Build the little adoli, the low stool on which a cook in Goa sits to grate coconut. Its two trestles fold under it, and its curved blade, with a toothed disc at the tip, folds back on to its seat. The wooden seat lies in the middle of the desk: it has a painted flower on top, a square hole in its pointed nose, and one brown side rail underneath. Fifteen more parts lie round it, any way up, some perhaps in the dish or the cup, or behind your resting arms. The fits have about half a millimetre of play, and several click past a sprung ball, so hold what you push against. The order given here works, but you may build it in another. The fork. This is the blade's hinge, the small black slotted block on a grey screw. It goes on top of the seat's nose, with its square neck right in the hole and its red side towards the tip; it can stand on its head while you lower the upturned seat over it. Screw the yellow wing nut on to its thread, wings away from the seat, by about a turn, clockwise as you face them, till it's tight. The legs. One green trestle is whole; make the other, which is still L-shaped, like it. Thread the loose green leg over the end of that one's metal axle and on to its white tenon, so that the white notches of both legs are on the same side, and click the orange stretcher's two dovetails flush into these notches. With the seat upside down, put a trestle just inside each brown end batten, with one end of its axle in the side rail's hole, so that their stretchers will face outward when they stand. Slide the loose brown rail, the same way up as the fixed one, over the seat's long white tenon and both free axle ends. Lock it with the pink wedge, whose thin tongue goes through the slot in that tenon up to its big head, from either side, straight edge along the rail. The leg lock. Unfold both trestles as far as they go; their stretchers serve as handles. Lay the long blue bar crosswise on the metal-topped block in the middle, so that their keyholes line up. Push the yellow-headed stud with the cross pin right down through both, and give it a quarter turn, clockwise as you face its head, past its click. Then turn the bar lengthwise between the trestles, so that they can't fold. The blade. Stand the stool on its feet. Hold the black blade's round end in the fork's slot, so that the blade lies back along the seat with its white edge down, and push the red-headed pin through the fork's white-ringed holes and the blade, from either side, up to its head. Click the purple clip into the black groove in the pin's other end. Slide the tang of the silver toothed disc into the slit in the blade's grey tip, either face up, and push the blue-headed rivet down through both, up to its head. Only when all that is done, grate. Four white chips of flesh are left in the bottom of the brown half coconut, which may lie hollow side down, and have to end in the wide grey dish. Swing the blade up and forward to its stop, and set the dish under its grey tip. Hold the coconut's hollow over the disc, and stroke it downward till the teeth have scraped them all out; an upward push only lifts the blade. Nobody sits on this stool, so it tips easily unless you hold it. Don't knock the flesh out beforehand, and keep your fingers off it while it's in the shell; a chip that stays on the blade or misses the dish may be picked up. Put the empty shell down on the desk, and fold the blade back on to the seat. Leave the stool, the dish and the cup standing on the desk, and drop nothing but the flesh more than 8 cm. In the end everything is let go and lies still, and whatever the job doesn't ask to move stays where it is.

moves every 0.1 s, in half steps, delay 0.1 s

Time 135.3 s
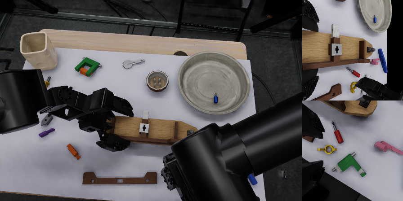C566 R520673266500600500545500411050e582568278 L490674303570571494493499400076e389583260

hold
hold
R500514500500502500491
R500526500500502500491
R502528498498502498493
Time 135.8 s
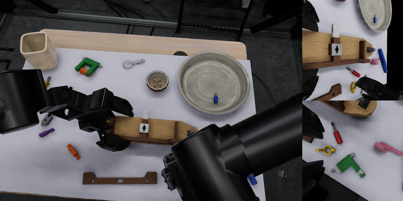C566 R520675267500600500544500410045e581568278 L490674303570571494493499400076e389583260

R502520500
R500516502e492496502
R500516500e492496502
R502516502
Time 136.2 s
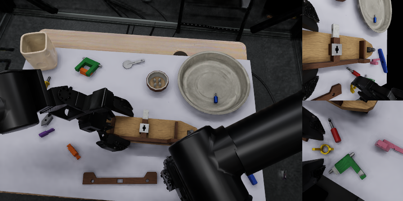C566 R520679266501600500544500410042e580570279 L490674303570571494493499400076e389583260

R502516502
R500516500
R500510500
R498504500
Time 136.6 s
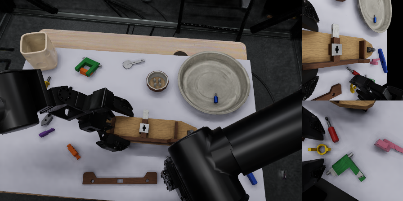C566 R521681267501600500544500410042e579571279 L490674303570571494493499400076e389583260

hold
hold
R500502500500500500460
R500502500500500500460
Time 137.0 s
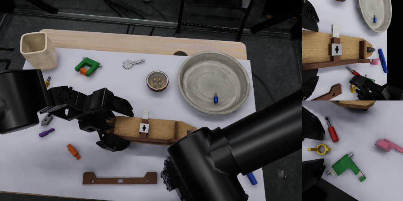C566 R520681267501600500544500410038e579571279 L490674303570571494493499400076e389583260

R500500500500500500468
R500500500500500500477
R500500500500500500477
R500500500500500500477
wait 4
R503458510500504500490
R507414522500510500490
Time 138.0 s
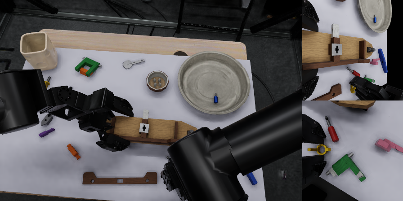C566 R521680266501600499543499410024e580570278 L490674303570571494493499400076e389583260

R506398544504516502490
R509402553504520502490
R515432563502524502490
R516458571504528502490
